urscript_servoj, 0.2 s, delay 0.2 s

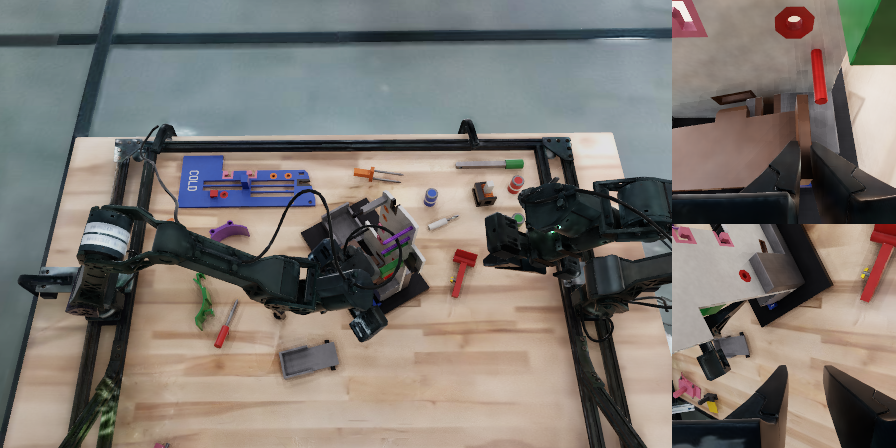R joints -3 49 52 -58 -1 89, 9 -236 219, 2 58 -82, -3 -82 -58, 19. L joints -6 117 72 -7 -24 -27, 23 -41 74, 36 -61 -71, -86 -51 0, 6. Camera -310 11 1041, 43 1 -90, 0 -100 -1
servoj([-0.0531, 0.8554, 0.9089, -1.0198, -0.0176, 1.5514]) # right
rq_move(195) # right
servoj([-0.0997, 2.0464, 1.2564, -0.1173, -0.4238, -0.4737]) # left
rq_move(237) # left

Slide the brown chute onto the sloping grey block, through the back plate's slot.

rq_move(193) # right
servoj([-0.0894, 2.0668, 1.2881, -0.1282, -0.4184, -0.4643]) # left
rq_move(255) # left
